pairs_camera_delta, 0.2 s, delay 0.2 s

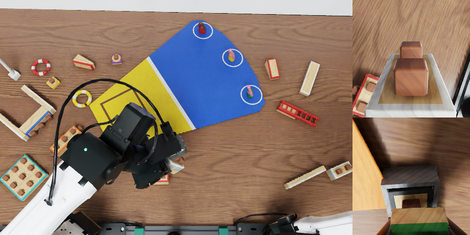R 617 246 831, 7 56 83, 96 -25 9, 31. L -28 112 695, 52 26 81, 39 78 -50, 31. Camera 893, 3 -36 -93

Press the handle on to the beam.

R: position x=-3 y=+0 z=+1 rotation rx=+0.0 ry=-0.3 rz=+0.1 grip=-31 | L: position x=+0 y=+0 z=+0 grip=-31
